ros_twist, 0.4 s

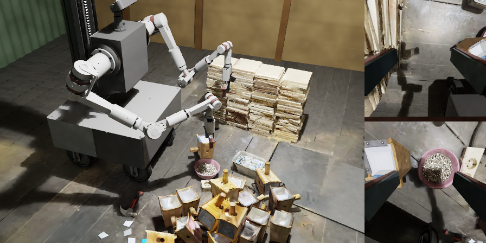R 480 42 202, 1 11 -99, 53 -84 -9, 78. L 478 399 327, 3 0 -100, 0 -100 0, 78. Camera 873 -1470 1412, -28 77 -56, 94 34 0

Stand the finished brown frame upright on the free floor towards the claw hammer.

right_twist: {linear: {x: -0.065, y: 0.165, z: -0.041}, angular: {x: -0.01, y: 0.01, z: 0.07}}
right_gripper: {position: 0.078}
left_twist: {linear: {x: 0.000, y: 0.000, z: 0.000}, angular: {x: 0.00, y: 0.00, z: 0.00}}
left_gripper: {position: 0.078}
